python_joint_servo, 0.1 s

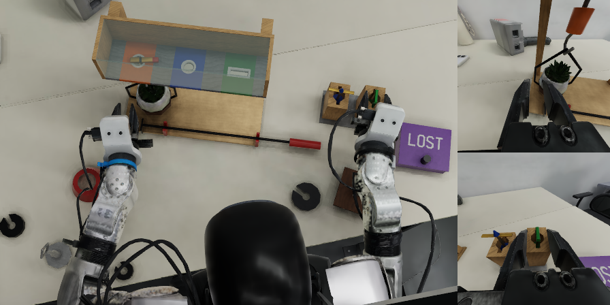R joints -8 -20 -19 -27 33 37 -19, 327 -282 96, 91 -31 -27, -33 -94 -1, 30. L joints -23 47 -17 -9 -51 17 21, 383 173 86, 95 -11 -28, -12 -99 -1, 18. Camera -5 42 1085, 27 -4 -96, -16 -99 0
right.servo_j([-0.137, -0.353, -0.328, -0.463, 0.579, 0.647, -0.328])
right.gripper.move(0.030)
left.servo_j([-0.405, 0.817, -0.298, -0.164, -0.888, 0.297, 0.364])
left.gripper.move(0.018)

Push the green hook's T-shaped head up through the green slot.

right.servo_j([-0.137, -0.353, -0.328, -0.462, 0.577, 0.647, -0.328])
right.gripper.move(0.026)
